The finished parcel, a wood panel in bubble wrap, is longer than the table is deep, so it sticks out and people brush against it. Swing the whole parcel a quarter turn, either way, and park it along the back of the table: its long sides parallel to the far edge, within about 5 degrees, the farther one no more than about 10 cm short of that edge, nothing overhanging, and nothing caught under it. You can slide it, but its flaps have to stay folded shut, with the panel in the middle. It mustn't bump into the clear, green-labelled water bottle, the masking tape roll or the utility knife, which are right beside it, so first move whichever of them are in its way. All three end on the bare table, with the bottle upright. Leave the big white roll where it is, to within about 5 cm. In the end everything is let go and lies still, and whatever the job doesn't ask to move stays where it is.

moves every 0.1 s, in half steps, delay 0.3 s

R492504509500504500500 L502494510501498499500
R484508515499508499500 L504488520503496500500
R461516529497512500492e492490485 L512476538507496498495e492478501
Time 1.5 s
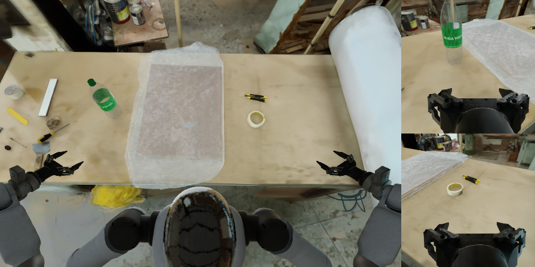C566 R645726324460558571588501548102e626699199 L356730323540558571587499451102e377700197

R447520541496516502492e492488482 L517466550510494498495e489474504
R452522530494512500493 L512476538506496500500
R452520530496512499489 L515474537506496500494
R450522538496518499491 L513468549507492498495
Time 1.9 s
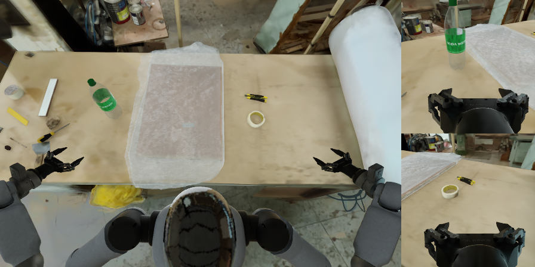C566 R641729331468559574592501539097e625699198 L357726329538554575589500455099e377699198

R435524546496518502494e503488500 L519462554508492497500e488488513
R451514531499510501500e508468497 L515476535507496498500e490478505
R453522525494508498491 L512478535506496500494
R453524538494516498491 L511470547507494498494
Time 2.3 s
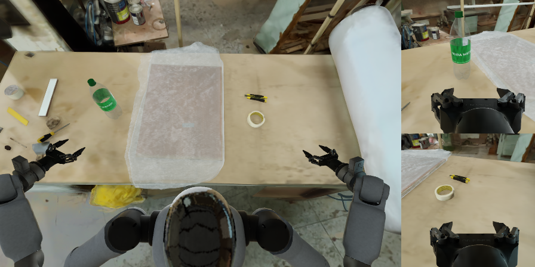C566 R633732339478560577597502526086e624699197 L360719338535549580592500460093e375698200

R433522548494516500493 L521462558510494498495
R452520527494510500500e524454518 L515476537507496498500e491480508
R453522525496510499492 L516476536507496498494e489472506
R453522538496516499492 L513470546506492500494
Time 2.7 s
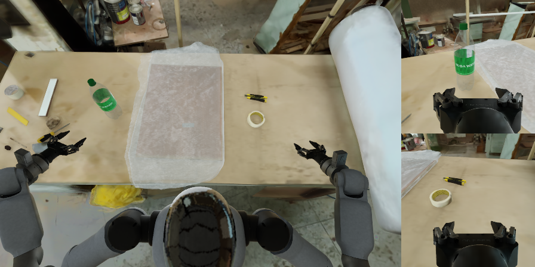C566 R625736347488563577599503514078e627695199 L361714347531545584594501465088e373696202

R432524547494516500494e539474564 L520462555507492498500
R451514531497510500500e531462549 L515472537507496498500
R451520528496508499491 L515476537507496498494e488476513
R454522540496516499491 L513470549507492498495e484470518
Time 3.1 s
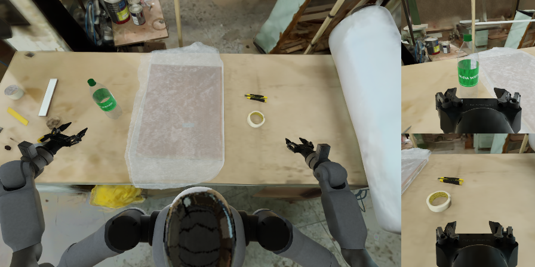C566 R617740354497565576600503501070e632690207 L363708356527540588595501470082e371693205

R435524546496516499493 L520464555508494499500
R454516531496510499500 L515476535506496500500
R454518531496510499491 L515476535507496498494
R454520540497518500492 L514470544508494497494e487478523
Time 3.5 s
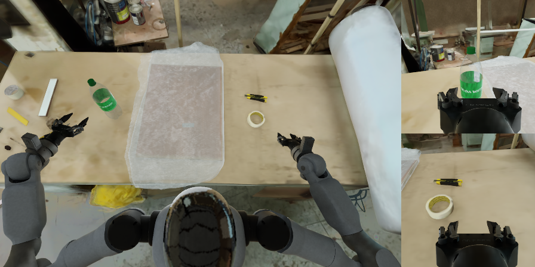C566 R607744362507567574599502489062e639683224 L366701366523535591597502475077e368690210

R440524543496514499494 L520466550508494497500e483472528
R457518531496508499500 L513480533503496500500
R467516525496508499493 L512482529503496500500
R474516523496512499494 L507482528506496500500
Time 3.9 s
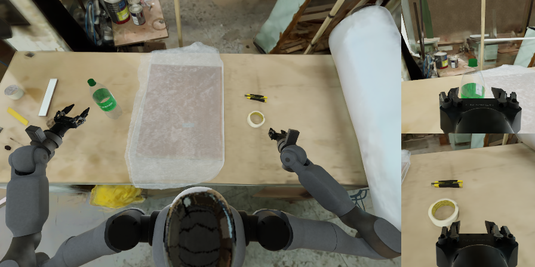C566 R600747369515568571598502478054e643679242 L368696373519530594598501480072e366689214

R472516523496508499495 L513482525506498500500
R478512518499506499500e492496554 L510488519504498498500
R485510514499506499500e493502542 L509488516e494482510
R485508511 L507492514501498499500e495480509
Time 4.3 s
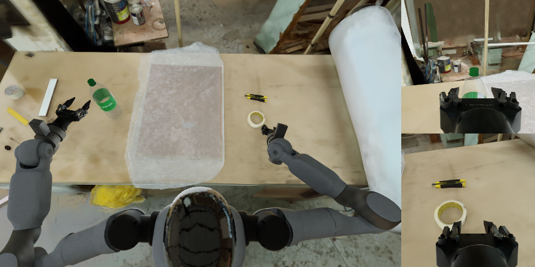C566 R594750374520570568596501472048e642674258 L369693379516527595598501483072e364687218

R489504509 L502494510
R492502506500504500500 L505494507501500501495
R492504506 L505492510503500500495
R489504509500502500500 L505492510
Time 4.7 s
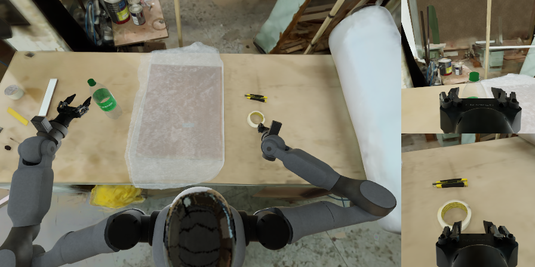C566 R592751376522571567595500469048e641674266 L370691381515526595599501484072e363685219

R492504509499504501500 L505494510
R491502508 L504494511501498499500
R495500506 L502494507e497488503
L506498502e500488500
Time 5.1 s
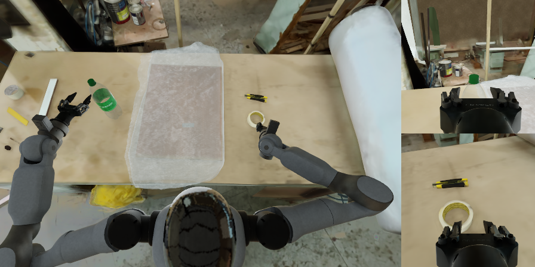C566 R590752378524571566594500466048e640673270 L370690383515525596599501484067e363684220

hold
hold
hold
hold
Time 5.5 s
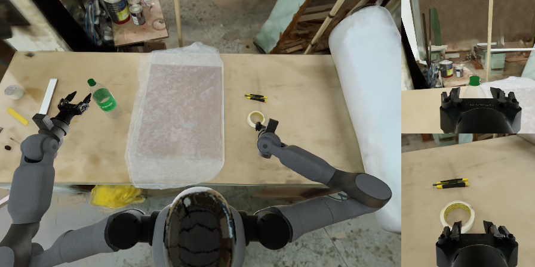C566 R590752378524571566594500466048e640673271 L370690383514524596599500485067e363683221

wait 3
R502506504 L501502508
R503510508 L502502515
R508522521 L502508528
R513532530 L504514538
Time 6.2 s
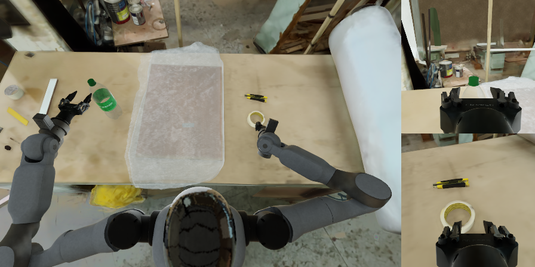C566 R590753379524571566594501466048e639673272 L371689385515524596599500485067e362683223

R521544540499502499494 L506516548499500501495
R522550544500502497494 L504516549499500501495
R517534529500500497495 L499510531
R514530520 L497512527
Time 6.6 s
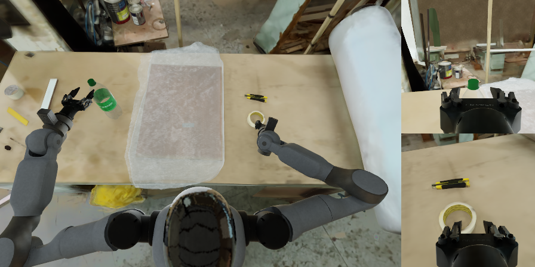C566 R592759386524571567594501466045e638674276 L373691393515524596599501484065e361681229

R512528526 L499512534
R510524519 L503512527
R509516511 L497508516
R506512508e494490513 L497506513
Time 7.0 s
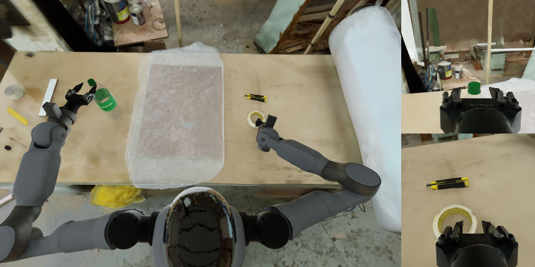C566 R594764391524571566594500466041e636674281 L374693399515524596599501484063e359680235

R506508505500500500460e495488509 L499506510499498499460
R503502503500500500460 L497506503499498499460
R501500501500500500470 L497504500500500500460
R501502499499500499485 L499504499500500500467
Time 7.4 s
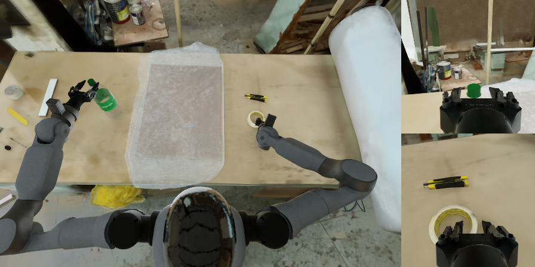C566 R595766392524571566594500466031e635674283 L374693402514524596599501485053e359679238

R501502499499500499485 L499504499500500500472
R501502499500500500485 L499504499500500500472
L499504499499500501472
R501490499 L499492499
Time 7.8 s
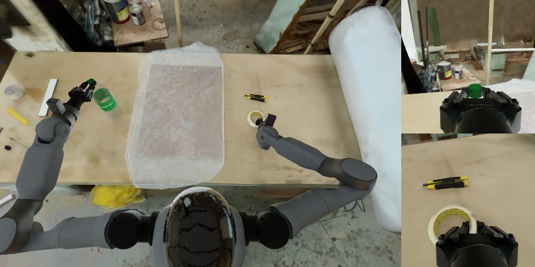C566 R595766393524571566594500465016e635674283 L374693402514524596599501485029e359679238

R501478499 L499480499
R500464500 L500464500
R497454503 L500450503
R499466504 L502460504
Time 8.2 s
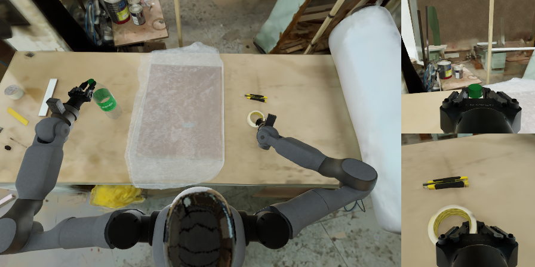C566 R595765392524571566594500466016e635673283 L374693401514525596599501485029e359679238

R499484504 L500478503
R500496500 L501490501
L501490501
L501490501
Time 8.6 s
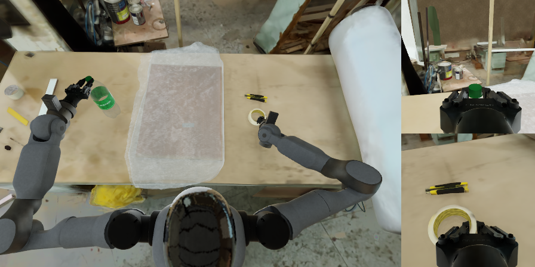C566 R595760392524571566594500465016e636672281 L374688401514525596599501485029e359680239

R501496501 L501490501
R500496503 L501490501
L501494501
hold
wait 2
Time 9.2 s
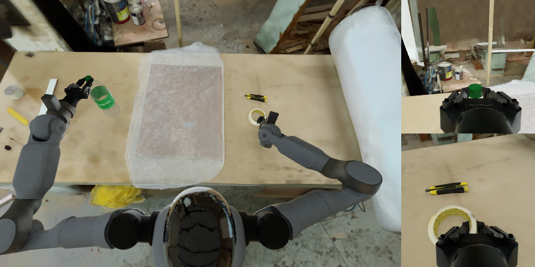C566 R595760392524571566594500465016e636672281 L374687402514524596599501485029e359680239

R507500498 L492500491
R514500493 L485500484
R526500488500504500490 L465500464500496500490
R532502485500506500490 L452500449
R523502489 L464500463
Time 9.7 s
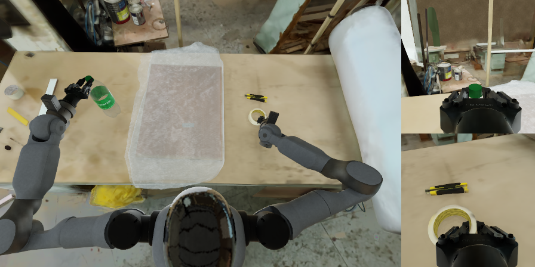C566 R597759392524571566594501465016e637672279 L372687399514524596599501485029e359680236

R528502487499504499490 L467500462500498500490
R535502485499504499490 L460500451500498500490
R539504483500506500490 L447502445500494500490
R543504482500506500490 L451500446
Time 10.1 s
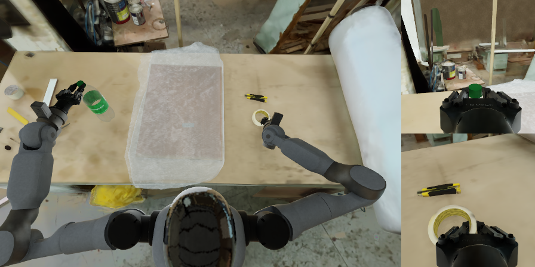C566 R602759390527571565592500462016e638672275 L365687391513524596599501486029e361682228

R548502479500506500490 L453500445500496500490
R550502477500508500490 L450502448
R547504477500508500490 L450504448e514490457
R545504479 L448502444499496499490e516486455
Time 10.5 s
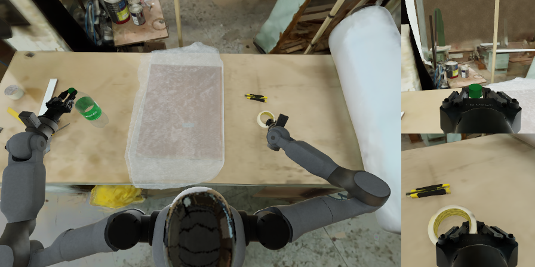C566 R611759386530571564591500458016e640673269 L356686380511524597599501489029e363683219

R543506482500506500490 L446502447499494499490
R540506482500508500490 L450502448500494500490
R539508483500506500490 L450504445
R539508483 L448504444
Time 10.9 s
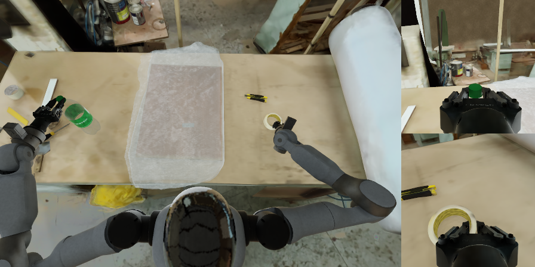C566 R620760383532571563589501454016e642674263 L347686370509524597600500491029e366683211

R530512487499504499490 L447504445499496499490
R525514490 L446504444499494499490
R519514490500504500490 L452506452
R515520492 L461514460
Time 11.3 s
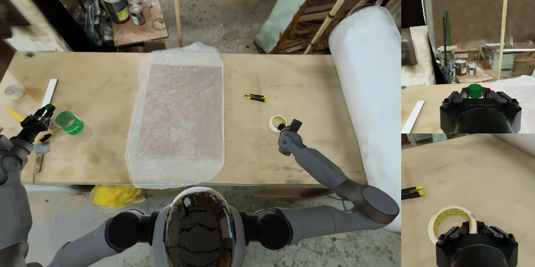C566 R626761380534571562587500451016e642675259 L338686359507524597600500492029e369683205

R510522495 L465522464499496501490
R505522497 L474532475
R501520499 L489536488
R499516499 L498528496
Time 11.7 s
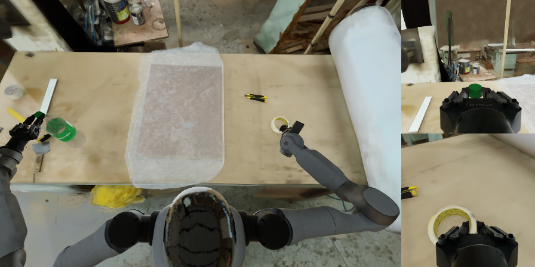C566 R629764379535571561586501450016e642675258 L331689352505524597600501495029e371683201

R500512497 L497520495
R499508499499500499516 L497510497500500500524
R500506500499500499516 L497506497500500500524e500510500
R500504500500500500514 L497504497499500499522
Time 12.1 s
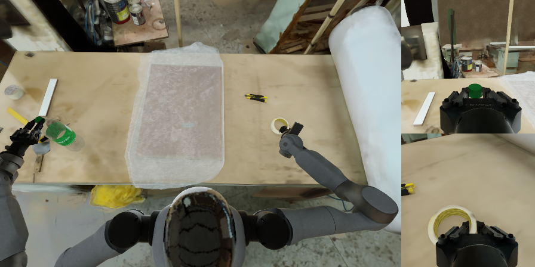C566 R629766379535571561586501450016e642675259 L330693351505524597600501495029e372684200

R500506497500500500505 L498508496499500499507
R500506497 L499508499
R500504497 L499508499
L499506499
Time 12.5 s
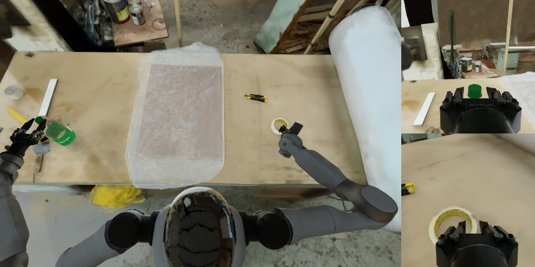C566 R629766379536571561586500450030e642675260 L330692351505523597600501495052e372685200

L499504499
R497484495500500500508 L498490487499498499509
R495466490500500500508 L499474477500498500509
R492438488501500501506 L499448465501500501506
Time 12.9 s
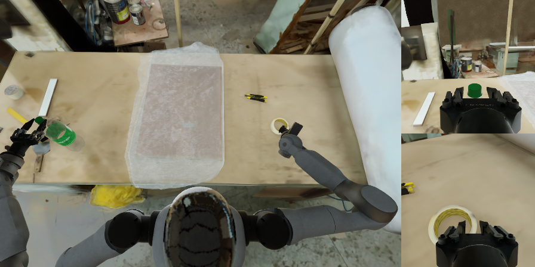C566 R628766379536571561586500450032e642675258 L330693350505524597600501495053e373684199

R488422487 L500438457
R490444494 L497458470
R494476500 L498486490
hold
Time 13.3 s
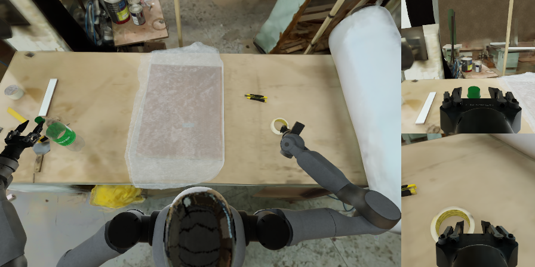C566 R627756376536571561586500450038e643675254 L330684344505524597600501495060e374684197

hold
hold
hold
R495498506499502501500 L513500501
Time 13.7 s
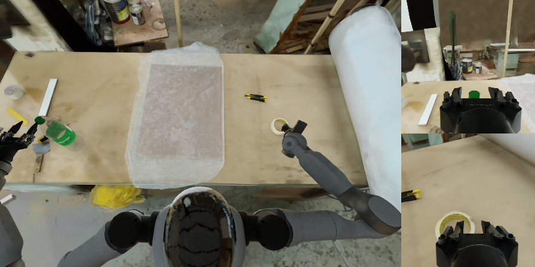C566 R627754376535571561586500450038e643675254 L329683343504524597600501495060e375684196

R489498512499506501500 L524500500
R479494527500510503500 L548500503500502500493
R474494533500512506500 L567500506499504501493
R483496525500506503500 L550500507499506501495
R483498525500508503506 L549504514497510503491
R476500530499514504506 L555510519495512506492e495482506
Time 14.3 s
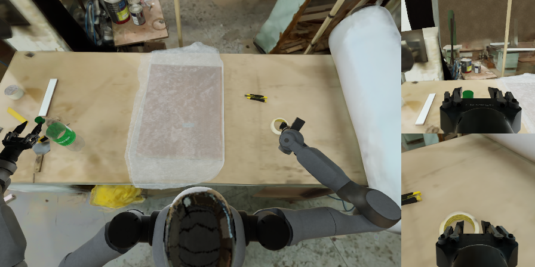C566 R623754379537573558583502444038e642674260 L337684343505525597600501495055e376684194

R471494536500512506505 L561512522495514506495e493482507
R471494539500514506505 L557518526493518507493
R469498542499520507500 L556526533491522510494
R466496542500516506500 L547522534492520509495
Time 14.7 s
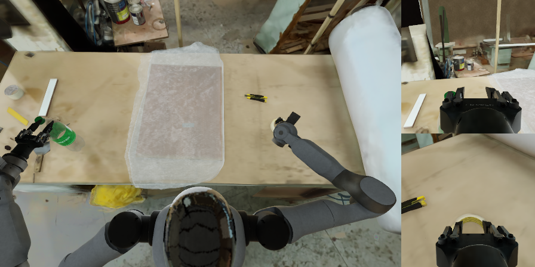C566 R619753384539574555578505438044e639672271 L347686347511528595599504487047e375682195

R467494543500516506500 L543522533491520508492
R466498542499518507500 L549526535489524509493e471502551
R467494543500516506500 L543522533492520509500e473510548
R469496542499516504507 L542520531493520507493
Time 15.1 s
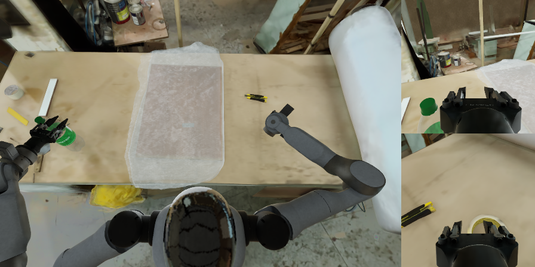C566 R613753391542577549569508428047e634670284 L358691353523536590596509472039e371680201

R466498545499518507507 L547526534491522508494
R466496542499516507505 L545524534491520508500
R470496540499518507505 L543522533492520509493
R466496545499520507500 L546526535491522510494e477508568
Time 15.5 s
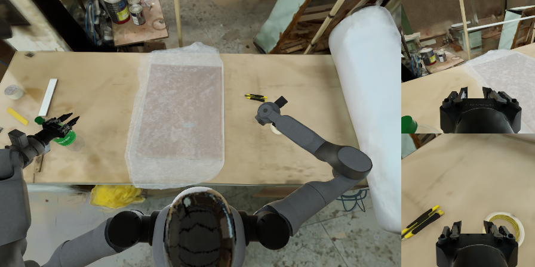C566 R605752400544579542558511420053e626669297 L369698361536545582588512454030e365679213

R467496540500516506500 L543522533492520509495e481514563
R467496540500518506505 L545520534492520506492
R466498542499520507500 L546526535491522508493
R466496542499516507500 L543524533491520508495
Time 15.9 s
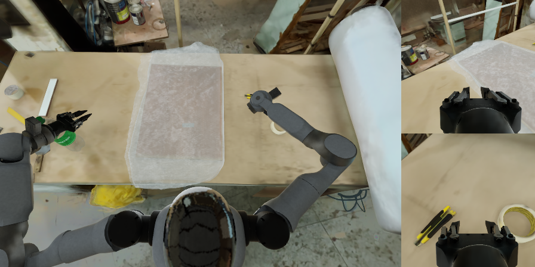C566 R599752408545582536547513413058e617669308 L378703367544553573579515441023e361678226

R469496542501518508500 L540522533492520509493
R467498543501520508500e443526543 L546526535491522510494
R467498540499518507500e446528540 L546524533491522508500
R469502534499516507506 L543522533491520508495
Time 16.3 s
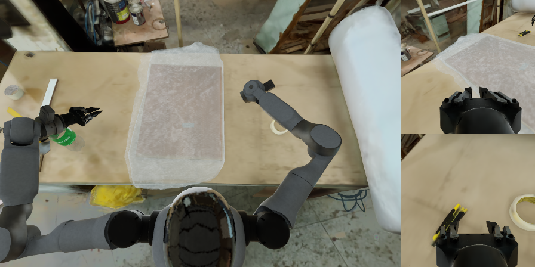C566 R592751416544584530535514407061e607671317 L388709374551561561568515428015e359678240

R474500533500516506506 L539522534492520509500
R475498528500514506505 L542520531493518507500
R484500518499508504500 L520512520496510504500
R490500515499508501500 L516510515496508502500
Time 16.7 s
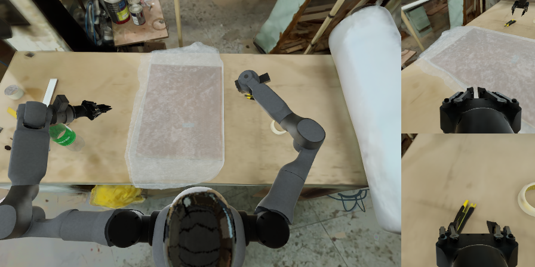C566 R587750422543587525524515404066e598674323 L398714380555568549555514418007e359677253

R488502513499508501500e472520513 L518512516495510503500
R482500514500506503500e474522512 L521512516496510504500
R488504511499504504500 L515508513497506503500e506484527
R492502509500504503500 L509504511499506501500e504482520
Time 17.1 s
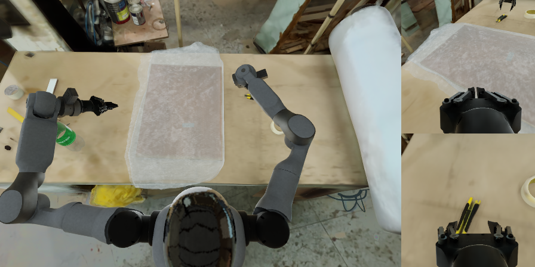C566 R585750425544587522520515403067e593675326 L402716383557571543550512414007e360676261

R493502507 L509504511499506501500
R495502503 L505502507
R492502503499502501500 L506502505499502501494
R490502505 L506502505499502501494
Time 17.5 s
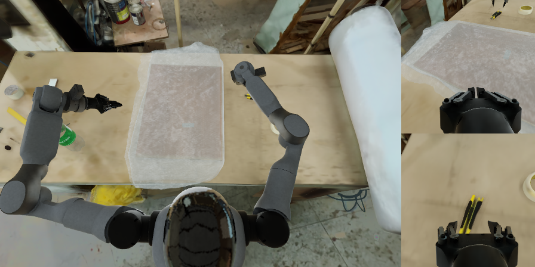C566 R583750427543588521517516403067e589677328 L404718385557572539545512412007e361674266

R491500508499504501500 L510502506499504501500
R491502508 L507504507499504501500
R493502505 L506502505
R496502502e497512500
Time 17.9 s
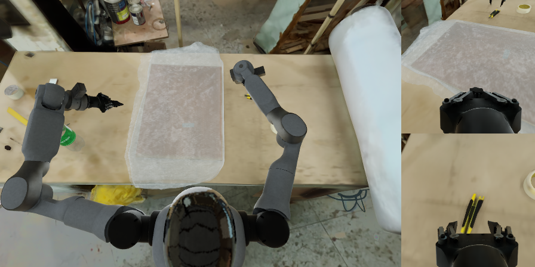C566 R582750428542588520515515402067e587677329 L406718386557573537543511411000e361674269

R497502500e500512500
R496504499
hold
hold
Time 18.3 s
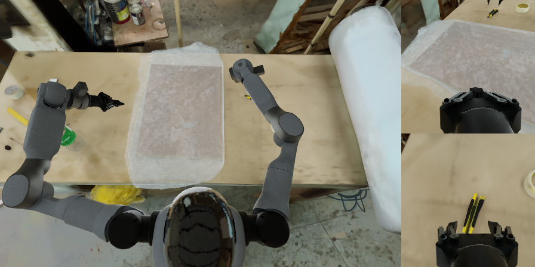C566 R581750429542588520514515402067e585678329 L406718386557573536543511410000e362674270

hold
R501508501
R506514502
R514528505
R522536509
R530552508
